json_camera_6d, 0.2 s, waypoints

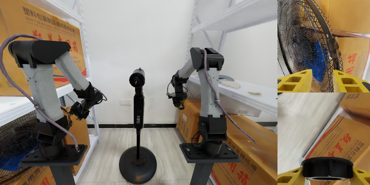R 332 98 795, 29 83 48, 73 -52 45, 50. L -402 147 624, -74 52 42, 67 65 37, 24. Camera 1127, 2 -95 -32
{"right": {"position": [0.332, 0.098, 0.795], "rotation": [-0.622, -0.219, 0.752, 0.727, -0.517, 0.452], "gripper": 0.050}, "left": {"position": [-0.402, 0.147, 0.624], "rotation": [0.085, -0.554, 0.828, 0.665, 0.650, 0.367], "gripper": 0.024}}

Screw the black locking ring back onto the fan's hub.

{"right": {"position": [0.291, 0.098, 0.782], "rotation": [-0.574, -0.312, 0.757, 0.783, -0.477, 0.398], "gripper": 0.008}, "left": {"position": [-0.402, 0.147, 0.624], "rotation": [0.085, -0.553, 0.829, 0.664, 0.651, 0.367], "gripper": 0.024}}
